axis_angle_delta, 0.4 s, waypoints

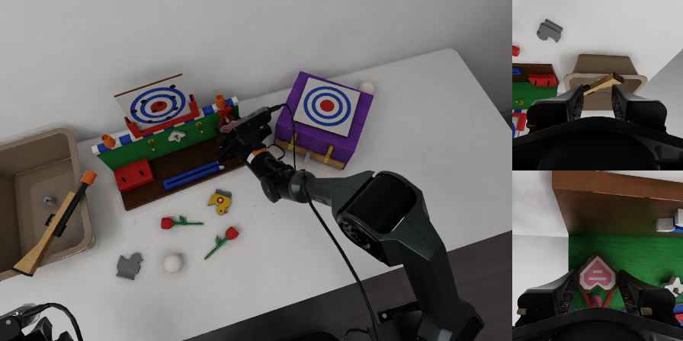R 536 -63 75, 90 26 -35, -28 96 0, 54. L 199 331 210, 61 13 -78, -17 98 3, 32. Camera 130 -7 767, 37 -11 -92, -30 -96 0

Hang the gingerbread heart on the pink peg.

right position: 0.0 0.0 0.0; gripper: 6.9
left position: 0.0 0.0 0.0; gripper: 3.2
